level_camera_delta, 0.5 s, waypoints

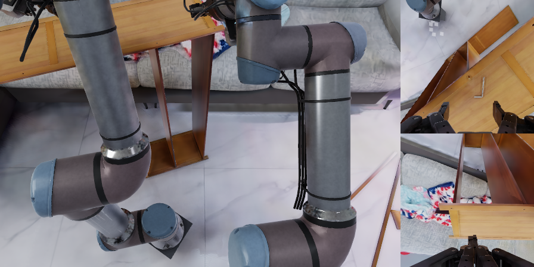R 22 411 597, -29 65 71, -93 0 -38, 0. L -282 400 526, 13 94 32, -93 0 37, 69. Camera 1479, 2 87 49, 100 -2 0

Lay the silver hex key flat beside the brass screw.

done
